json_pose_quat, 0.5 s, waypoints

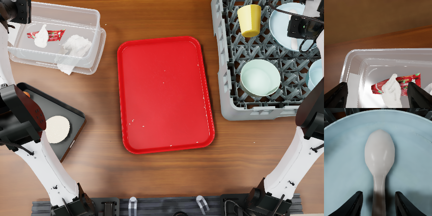R 553 -431 117, 57 -9 -82, -15 -99 0, 34. L 591 439 202, 71 8 -70, -10 -97 -22, 61. Camera 43 32 891, 30 -2 -95, -3 -100 1
{"right": {"position": [0.553, -0.431, 0.117], "rotation": [0.023, 0.950, -0.072, 0.303], "gripper": 0.034}, "left": {"position": [0.591, 0.439, 0.202], "rotation": [0.082, -0.917, 0.089, -0.379], "gripper": 0.061}}

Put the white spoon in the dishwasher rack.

{"right": {"position": [0.551, -0.430, 0.181], "rotation": [0.037, 0.931, -0.067, 0.356]}, "left": {"position": [0.591, 0.438, 0.223], "rotation": [0.088, -0.910, 0.091, -0.395], "gripper": 0.062}}
